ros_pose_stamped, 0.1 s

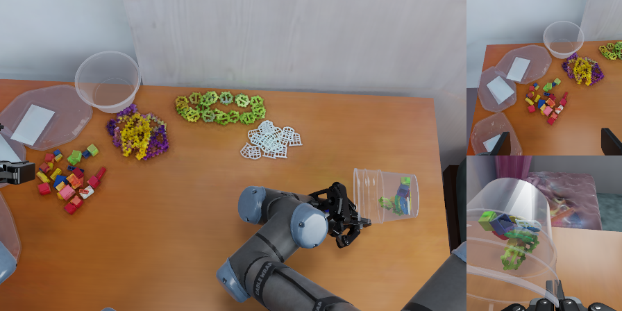R 400 -325 94, 7 -83 -55, -99 -10 2, 5. L 373 367 434, 50 1 -87, 0 -100 -1, 87. Camera 12 -45 1354, 39 2 -92, 4 -100 0
right_pose: {position: {x: 0.4002, y: -0.3254, z: 0.0938}, orientation: {x: 0.656, y: -0.585, z: 0.347, w: 0.327}}
right_gripper: {position: 0.0047}
left_pose: {position: {x: 0.3727, y: 0.3666, z: 0.4341}, orientation: {x: -0.967, y: 0.002, z: -0.256, w: 0.004}}
left_gripper: {position: 0.0874}

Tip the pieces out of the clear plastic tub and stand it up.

right_pose: {position: {x: 0.3951, y: -0.2557, z: 0.0956}, orientation: {x: 0.639, y: -0.568, z: 0.377, w: 0.355}}
right_gripper: {position: 0.0003}
